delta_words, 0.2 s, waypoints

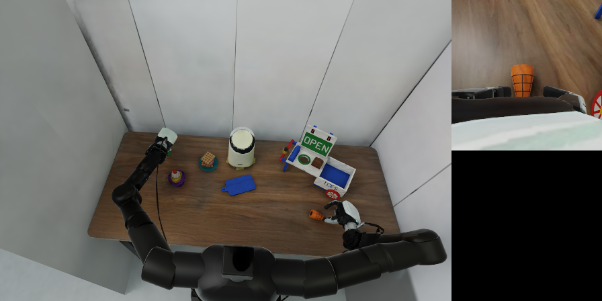R 440 1115 431, -65 72 24, 34 0 94, 44, tips -43 123 171, -42 191 164, -32 123 100, -54 126 97, -74 129 93. L -300 1107 763, -28 96 3, 35 7 93, 47, tips 12 120 181, 13 189 175, 16 127 110, 35 129 106, 53 131 102. Camera 1165, 0 82 57, 100 0 0

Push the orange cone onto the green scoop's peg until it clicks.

R right 1 down 8 near 4 ccw 1 open 8t500500500i500500500m500500500 L close 47t500499500
